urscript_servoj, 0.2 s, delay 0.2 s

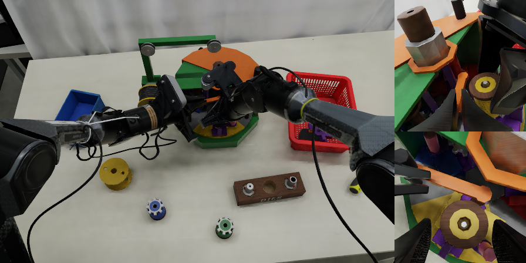R joints 31 113 -78 3 31 -3, 408 -43 111, 40 27 -88, 53 -85 -2, 53. L joints -20 117 -57 53 -45 -15, 419 10 136, 53 -78 -33, -85 -47 -24, 0. Camera -6 8 716, 51 1 -86, -1 -100 -2
servoj([0.5340, 1.9770, -1.3637, 0.0500, 0.5354, -0.0456]) # right
rq_move(118) # right
servoj([-0.3476, 2.0458, -1.0000, 0.9217, -0.7804, -0.2574]) # left
rq_move(255) # left

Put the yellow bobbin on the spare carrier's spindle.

servoj([0.6250, 1.6881, -1.2242, -0.0902, 0.6945, 0.2275]) # right
servoj([-0.5161, 1.9730, -0.8744, 0.4481, -0.6883, -0.0116]) # left
